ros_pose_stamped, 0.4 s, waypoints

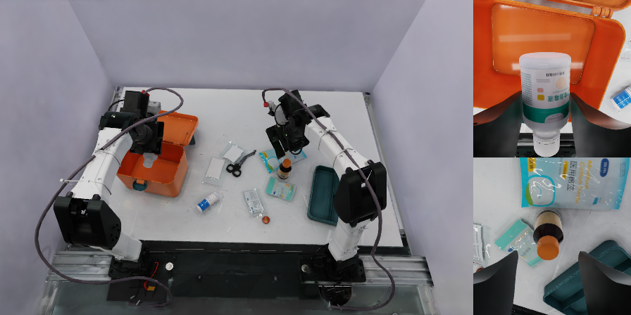R 365 -164 139, 31 16 -94, 47 -88 1, 60. L 325 283 191, 43 1 -90, -3 -100 -3, 45. Camera -165 0 978, 51 1 -86, 2 -100 0
right_pose: {position: {x: 0.3646, y: -0.1644, z: 0.1391}, orientation: {x: -0.954, y: -0.241, z: -0.173, w: 0.038}}
right_gripper: {position: 0.0597}
left_pose: {position: {x: 0.3251, y: 0.2829, z: 0.1907}, orientation: {x: -0.975, y: 0.018, z: -0.220, w: 0.010}}
left_gripper: {position: 0.0446}

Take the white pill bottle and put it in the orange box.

right_pose: {position: {x: 0.3559, y: -0.1762, z: 0.1314}, orientation: {x: -0.961, y: -0.250, z: -0.117, w: 0.032}}
right_gripper: {position: 0.0601}
left_pose: {position: {x: 0.3501, y: 0.3368, z: 0.1688}, orientation: {x: -0.950, y: 0.122, z: -0.281, w: 0.057}}
left_gripper: {position: 0.0300}
